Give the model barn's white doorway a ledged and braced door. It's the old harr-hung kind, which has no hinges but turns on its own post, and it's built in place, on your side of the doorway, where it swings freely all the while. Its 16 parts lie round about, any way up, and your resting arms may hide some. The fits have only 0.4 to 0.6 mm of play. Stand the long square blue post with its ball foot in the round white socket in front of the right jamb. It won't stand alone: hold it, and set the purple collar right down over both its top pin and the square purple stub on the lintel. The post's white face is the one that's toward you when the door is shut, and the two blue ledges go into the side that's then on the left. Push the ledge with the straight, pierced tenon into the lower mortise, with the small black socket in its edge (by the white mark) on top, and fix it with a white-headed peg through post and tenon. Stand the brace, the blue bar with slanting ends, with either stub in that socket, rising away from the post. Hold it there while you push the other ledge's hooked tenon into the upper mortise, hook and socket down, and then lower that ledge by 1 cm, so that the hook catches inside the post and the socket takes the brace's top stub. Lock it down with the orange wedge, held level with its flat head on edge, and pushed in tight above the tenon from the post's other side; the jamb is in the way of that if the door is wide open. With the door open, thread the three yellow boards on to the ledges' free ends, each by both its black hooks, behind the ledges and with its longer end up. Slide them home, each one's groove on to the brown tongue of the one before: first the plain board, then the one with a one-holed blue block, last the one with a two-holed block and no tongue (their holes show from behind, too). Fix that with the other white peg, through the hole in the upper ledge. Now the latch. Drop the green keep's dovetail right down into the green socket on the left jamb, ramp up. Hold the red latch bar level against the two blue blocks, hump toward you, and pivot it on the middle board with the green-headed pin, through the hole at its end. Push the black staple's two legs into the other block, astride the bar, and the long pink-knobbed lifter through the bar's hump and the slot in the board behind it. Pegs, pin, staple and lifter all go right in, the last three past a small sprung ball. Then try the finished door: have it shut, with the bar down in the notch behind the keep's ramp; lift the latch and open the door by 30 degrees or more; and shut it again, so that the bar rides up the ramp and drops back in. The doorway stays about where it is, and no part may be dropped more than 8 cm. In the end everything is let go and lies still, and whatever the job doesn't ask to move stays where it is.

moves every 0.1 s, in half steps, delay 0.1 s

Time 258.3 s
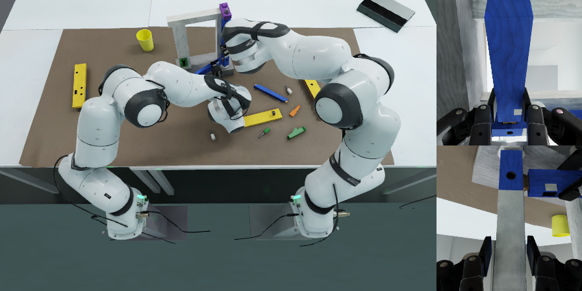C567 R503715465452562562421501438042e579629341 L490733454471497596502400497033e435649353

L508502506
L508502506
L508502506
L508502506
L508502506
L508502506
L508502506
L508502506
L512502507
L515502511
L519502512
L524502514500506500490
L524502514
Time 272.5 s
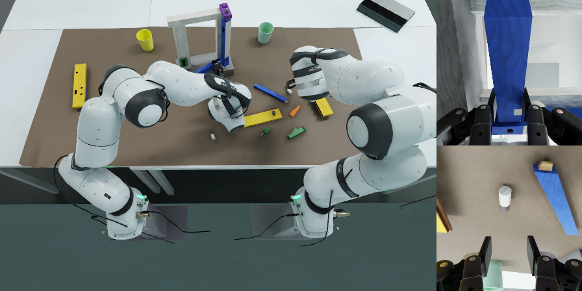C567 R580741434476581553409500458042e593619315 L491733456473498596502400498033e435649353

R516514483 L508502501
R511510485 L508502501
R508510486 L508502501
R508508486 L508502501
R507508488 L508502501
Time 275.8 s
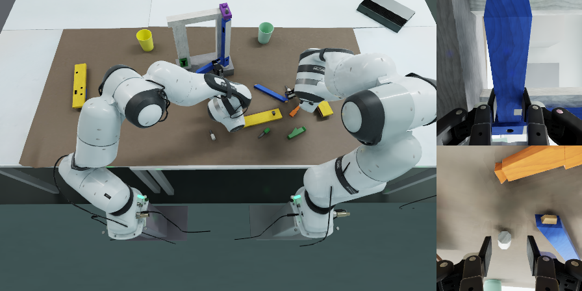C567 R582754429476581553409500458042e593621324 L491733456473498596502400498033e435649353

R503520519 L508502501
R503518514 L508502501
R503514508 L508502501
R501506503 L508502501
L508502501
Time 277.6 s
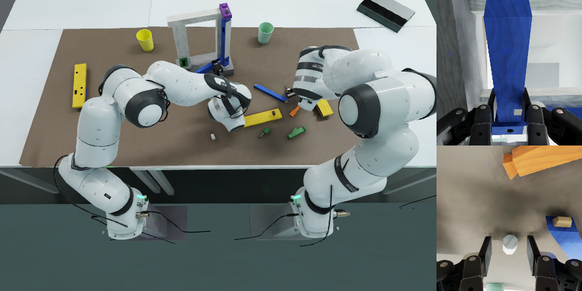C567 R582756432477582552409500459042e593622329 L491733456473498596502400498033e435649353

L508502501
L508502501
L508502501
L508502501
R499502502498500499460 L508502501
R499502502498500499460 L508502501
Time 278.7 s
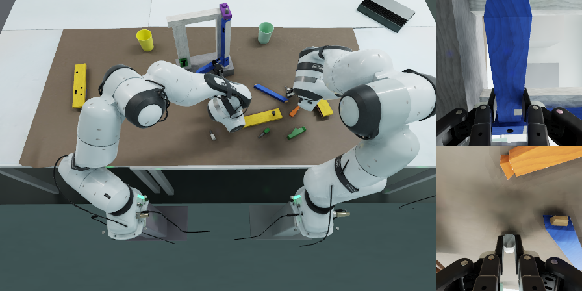C567 R582756432476582552409500459015e593622328 L491733456473498596502400498033e435649353

L508502501
L508502501
R500504500 L508502501
R500504500 L508502501
R500504500 L508502501
R500504500 L508502501
R500504500 L508502501
R500504500 L508502501
R500504500 L508502501
L508502501
L508502501
L508502501
L508502501
L508502501
L508502501
L508502501
L508502501
R502474501 L508502501
R502444501 L508502501
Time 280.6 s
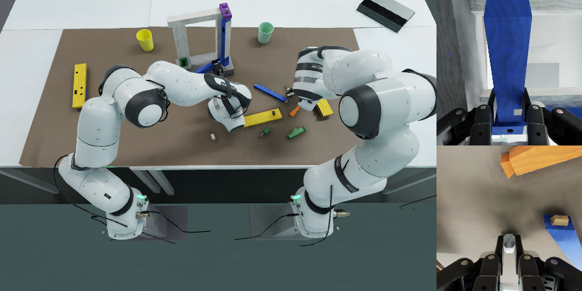C567 R582756432477582552409500459014e593622327 L491733456473498596502400498033e435649353

R496416498 L508502501
R490392494 L508502501
R454376490505498515490 L508502501
R421370487503496525490 L508502501
R403392484500492530490 L508502501
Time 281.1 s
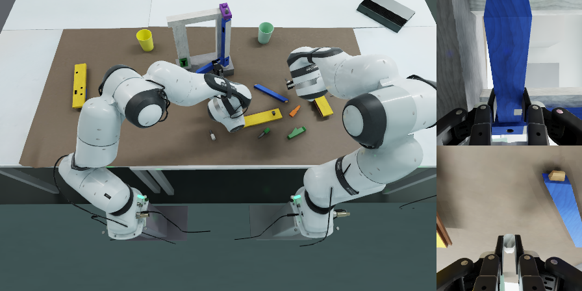C567 R577742436474583550409497458014e593620320 L491733456473498596502400498033e435649353

R403418484498492532490 L508502501
R408442488497492529490 L508502501
R437462491496494520490 L508502501
R433474500498494521490 L508502501
R423480509497494523490 L508502501
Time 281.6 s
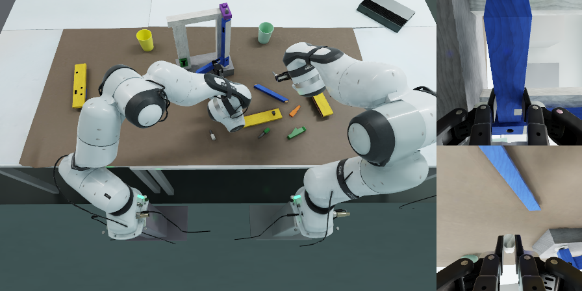C567 R562733435460579546412482455014e593619312 L491733456473498596502400498033e435649353

R408486514497494527490 L508502501
R421488517499498523490 L508502501
R417494522499496523490 L508502501
R413496527498494525490 L508502501
R403496529499494528490 L508502501
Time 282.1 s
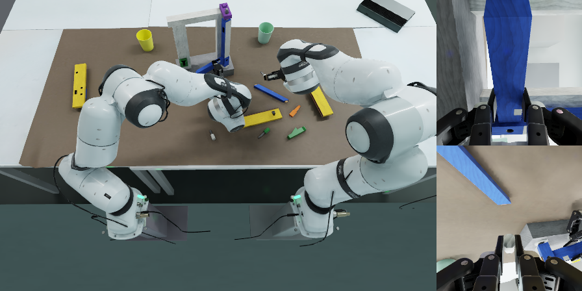C567 R547733435450576542416470454014e591619316 L491733456473498596502400498033e435649353

R423494529502494522490 L508502501
R421496530502494522490 L508502501
R414494529503494525490 L508502501
R403492531504492528490 L508502501
R422490531503494523490 L508502501
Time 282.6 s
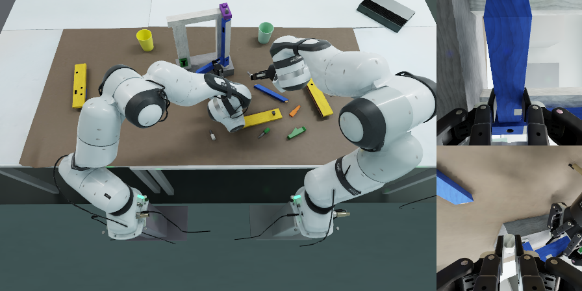C567 R532735437439570538422458453014e589621324 L491733456473498596502400498033e435649353

R429488540505494519490 L508502501
R437486547506496518490 L508502501
R438482550506496516490 L508502501
R446482547507498514490 L508502501
R455482546508498512490 L508502501
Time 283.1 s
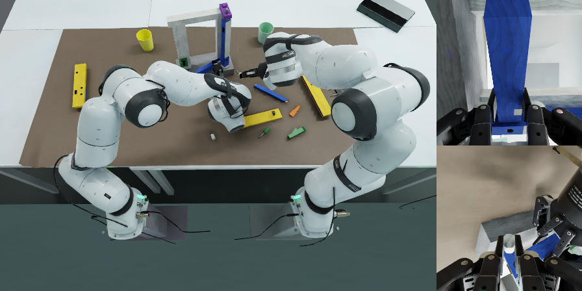C567 R522736440434567535426452452014e587623331 L491733456473498596502400498033e435649353

R466482545507500509490 L508502501
R473480543508500508490 L508502501
R479478539508500508490 L508502501
R480478537508500508490 L508502501
R481478535507500505490 L508502501
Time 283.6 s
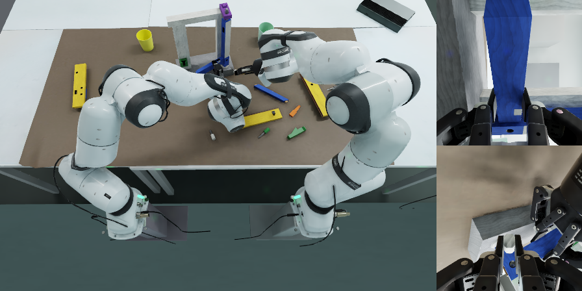C567 R517736445432565535428451452014e586625336 L491733456473498596502400498033e435649353

R482480534507500505490 L508502501
R483480532507500505490 L508502501
R487482527507500505490 L508502501
R493482523505502504490 L508502501
R494482519506502502490 L508502501
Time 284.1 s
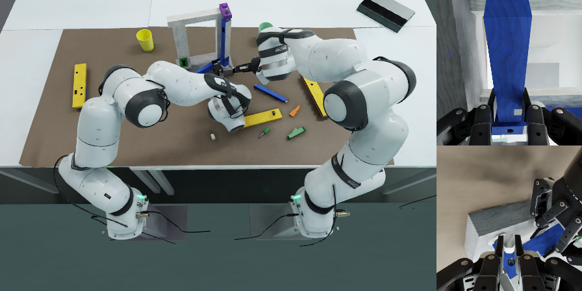C567 R515736448432564535428450451014e585626338 L491733456473498596502400498033e435649353

R495480517506502502490 L508502501
R497480518506502502490 L508502501
R497480518506502502490 L508502501
R498482514506502502490 L508502501
R500488511 L508502501
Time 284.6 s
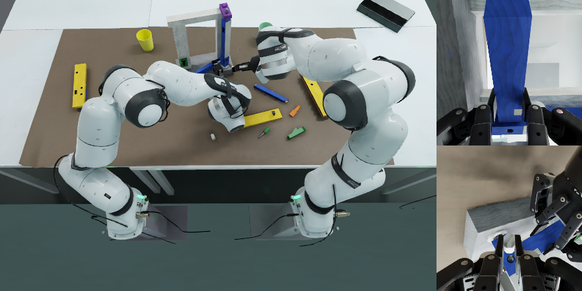C567 R514735449432564536428450451014e585626338 L491733456473498596502400498033e435649353

R500494504 L508502501
L508502501
L508502501
L508502501
L508502501
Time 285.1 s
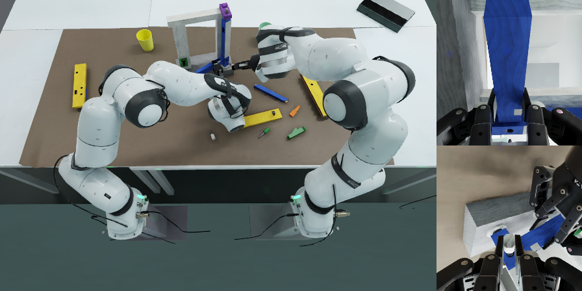C567 R514734450431563537428450451014e585626338 L491733456473498596502400498033e435649353

L508502501
L508502501
L508502501
L508502501
L508502501
L508502501
R497500503 L508502501
R492500508 L508502501
R492500510499500502490 L508502501
R490500513 L508502501
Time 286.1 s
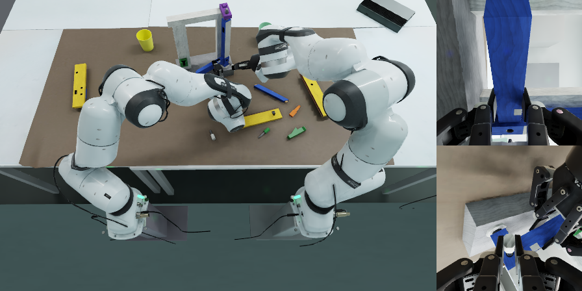C567 R514734450431563537428451451014e585626338 L491733456473498596502400498033e435649353

R491500516 L508502501
R491500516 L508502501
R492500514 L508502501
R493500512 L508502501
R494500510 L508502501
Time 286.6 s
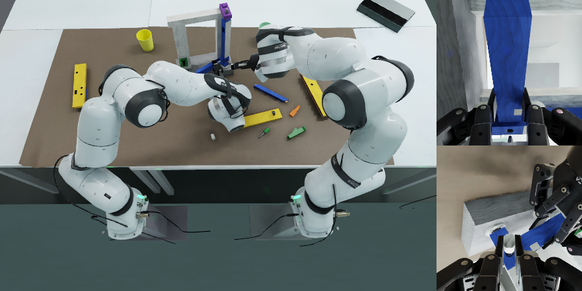C567 R513734451431562537429451450014e585627339 L491733456473498596502400498033e435649353

R494500508 L508502501
R497500507 L508502501
R498500506 L508502501
L508502501
L508502501
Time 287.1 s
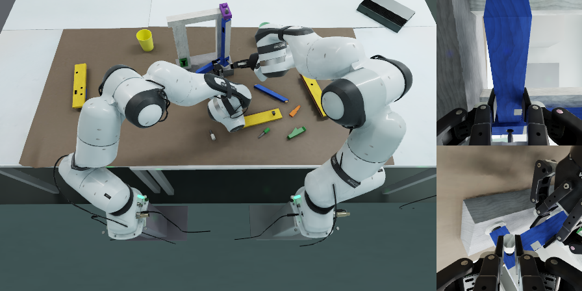C567 R512734452431562537429450450014e584627340 L491733456473498596502400498033e435649353

L508502501
L508502501
L508502501
L508502501
L508502501
R497500501 L508502501
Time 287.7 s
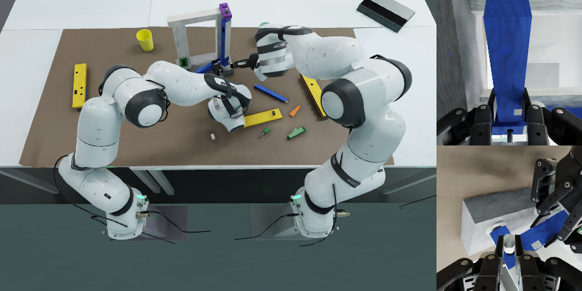C567 R512734452431562537429450451014e584627340 L491733456473498596502400498033e435649353

R496500505 L508502501
R492500508 L508502501
R492502510 L508502501
R494504508 L508502501
R497504507 L508502501
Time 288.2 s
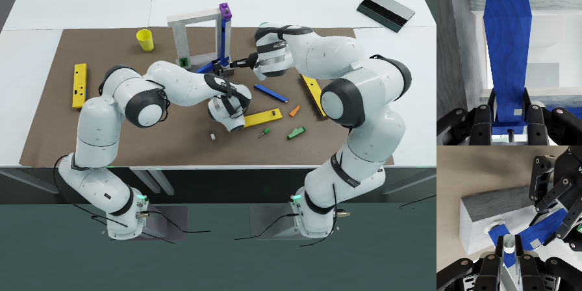C567 R511734453431561537429449451014e584627341 L491733456473498596502400498033e435649353

R498504506 L508502501
R500502504 L508502501
L508502501
L508502501
L508502501
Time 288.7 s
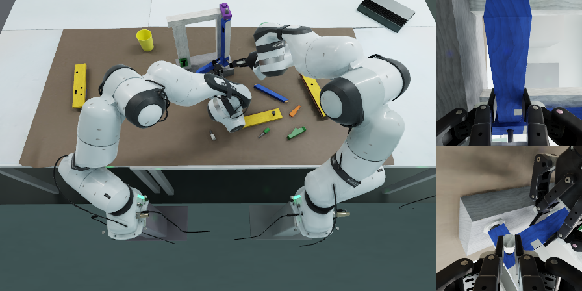C567 R511734454431562537429450451014e584628341 L491733456473498596502400498033e435649353

L508502501
L508502501
L508502501
L508502501
L508502501
L508502501
R495500507 L508502501
R489500515 L508502501
R489500515 L508502501
R488500519 L508502501
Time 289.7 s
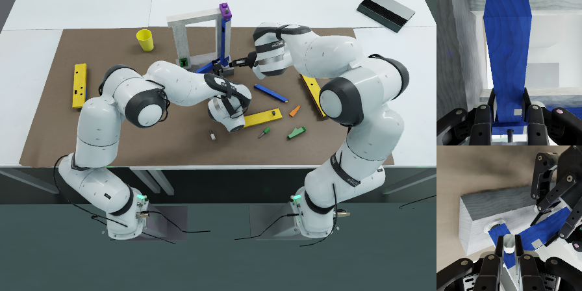C567 R510734455431562537429450451014e584628342 L491733456473498596502400498033e435649353

R488500519 L508502501
R488500519 L508502501
R492500514 L508502501
R493500512 L508502501
R494500510 L508502501
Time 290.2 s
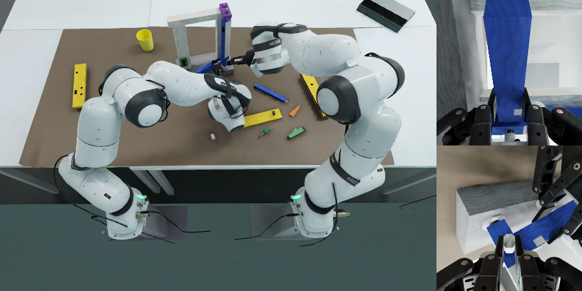C567 R509734457431562537429450451014e583630344 L491733456473498596502400498033e435649353

R494500510 L508502501
R493500512 L508502501
R494500508 L508502501
R495500507 L508502501
R495500507 L508502501
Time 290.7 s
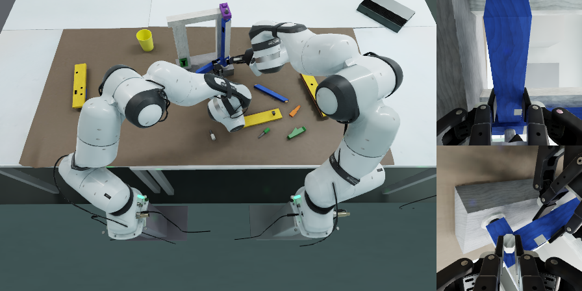C567 R508734458431562537429450451014e583630345 L491733456473498596502400498033e435649353

R495500507 L508502501
R495500507 L508502501
R495500507 L508502501
R495500507 L508502501
R495500507 L508502501
R495500507 L508502501
R497500507 L508502501
R495500507 L508502501
R497500507 L508502501
R497500507 L508502501
R498500504 L508502501
R500500500 L508502501
R500500500500500500514 L508502501
R500500500500500500512 L508502501
R500500500500500500512 L508502501
L508502501
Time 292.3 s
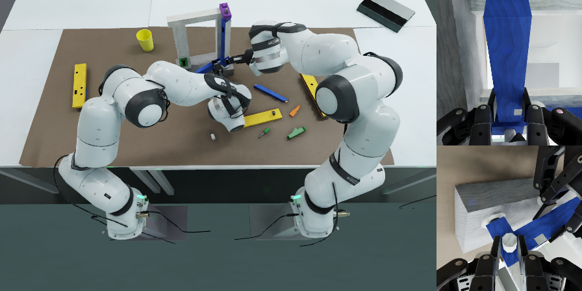C567 R508734459431562537429450451025e583630345 L491733456473498596502400498033e435649353

R502502494 L508502501
R502502494 L508502501
R502500494 L508502501
R502500494 L508502501
R502500494 L508502501
R502500494 L508502501
R502500494 L508502501
R502500494 L508502501
R502500494 L508502501
R502500494 L508502501
R502500494 L508502501
R502498494 L508502501
R502498494 L508502501
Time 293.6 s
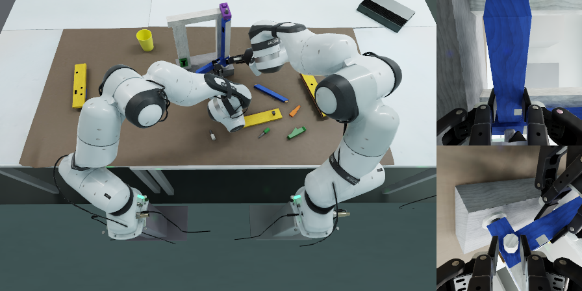C567 R508734459431562537429450451027e582630346 L491733456473498596502400498033e435649353

R502496496 L508502501
R502496496 L508502501
R501494498 L508502501
R501494498 L508502501
R501494498 L508502501
R500496496 L508502501
R500496496 L508502501
L508502501
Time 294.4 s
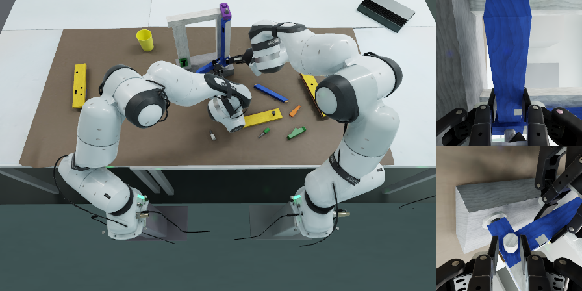C567 R508734458431562537428450451027e583630345 L491733456473498596502400498033e435649353

L508502501
L508502501
L508502501
L508502501
L508502501
R518488488 L508502501
R539474473 L508502501
R557460461 L508502501
R568450450 L508502501
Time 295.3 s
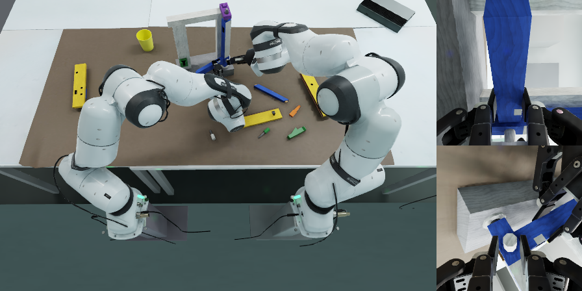C567 R511732456431562537429450451027e584628342 L491733456473498596502400498033e435649353

R554458459 L508502501
R534472471 L508502501
R532492474496492488500 L508502501
R540510477494482474500 L508502501
R550516478493478465500 L508502501
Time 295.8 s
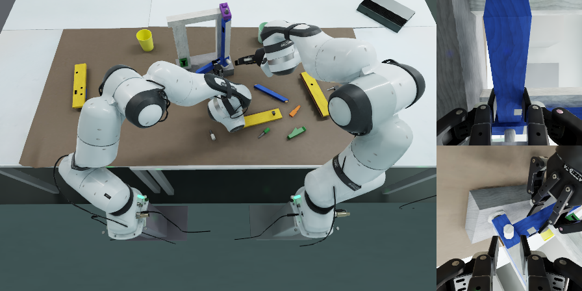C567 R519728450433567533428454448027e587624333 L491733456473498596502400498033e436649353

R557514478494478463500 L508502501
R558510476494476463500 L509500495496490498490
R558508474492476462500 L509498489494476500490
R558506474493476460500 L513498484494464500490
R558506474495476461500 L517498481494456500490
